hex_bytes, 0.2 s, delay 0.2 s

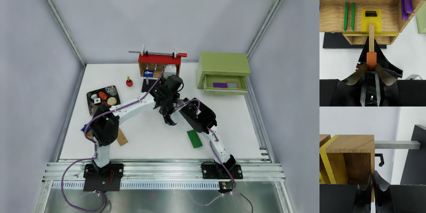R 49 840 655, 37 -1 93, 1 100 1, 5. L 39 760 582, 10 47 88, 99 -2 -10, 14. Camera 951, -1 86 51, 100 1 0

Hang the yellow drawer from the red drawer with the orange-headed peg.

80A80B801800800800FFF800801802800800800FFF
